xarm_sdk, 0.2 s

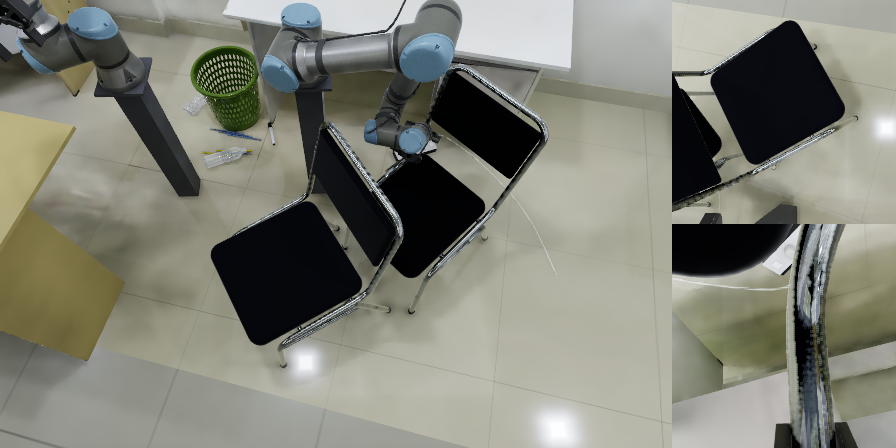R -74 -715 -222, 66 -27 -70, 47 87 11, 22. L -438 179 516, -17 -35 -92, -1 94 -35, 87. Camera -1128 -422 1146, 44 2 -90, -1 -100 -3
right.set_servo_cartesian([-74.5, -715.3, -221.6, 170.8, 45.1, 144.9])
right.set_gripper_position(216)
left.set_servo_cartesian([-438.2, 178.5, 516.4, -159.0, -9.3, 177.0])
left.set_gripper_position(845)

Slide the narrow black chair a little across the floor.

right.set_servo_cartesian([-72.7, -709.8, -222.6, 170.8, 44.7, 145.3])
right.set_gripper_position(0)
left.set_servo_cartesian([-438.3, 178.4, 516.4, -159.0, -9.3, 177.1])
